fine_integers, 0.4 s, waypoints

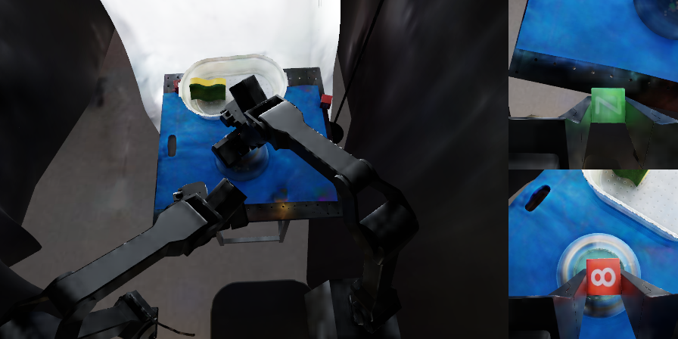R 402 8 109, 38 31 -87, 62 -78 -1, 24. L 216 102 68, 39 6 -92, 19 -98 2, 25. Camera -15 -3 817, 42 -2 -91, -6 -100 -1
40218,848,10862,-27192,-9485,-7137,2419,21562,10212,6846,-30448,-2990,-6354,2517

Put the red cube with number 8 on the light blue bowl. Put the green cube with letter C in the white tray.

40349,927,9615,-27181,-9424,-7208,4424,21593,10213,6848,-30435,-2993,-6322,1373
